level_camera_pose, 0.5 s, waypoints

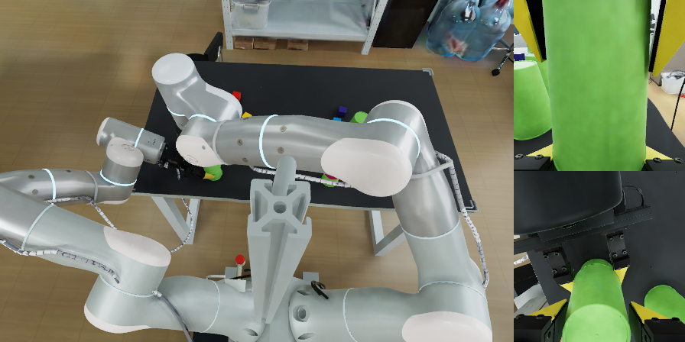R -159 848 551, 2 100 -1, 39 0 92, 47. L -162 930 553, 91 39 -14, -15 0 -99, 54. Camera 962, 0 86 51, 100 0 0
R460712388502600499539500592047 L460733388591539486485500401054

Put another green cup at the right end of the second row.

R460700388502600499539500592040 L459733388591539486485500401047
